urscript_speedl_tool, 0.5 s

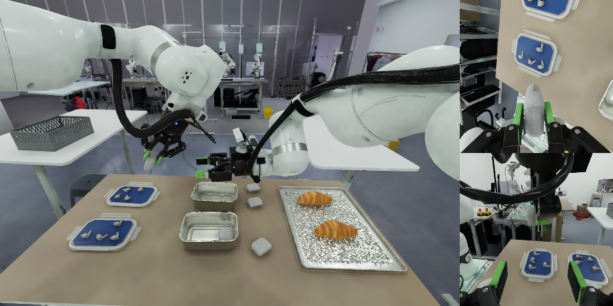R -100 316 541, -99 1 -13, -13 3 99, 77. L -232 281 533, -58 81 -7, 79 58 20, 25. Camera 575, 0 44 90, 100 -1 0

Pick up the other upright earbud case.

speedl(in_tool([0.024, 0.028, 0.113, 0.00, 0.82, -0.04]), a=5) # right
rq_move(22) # right
speedl(in_tool([0.009, 0.027, -0.052, 0.06, 0.00, 0.15]), a=5) # left
rq_move(254) # left
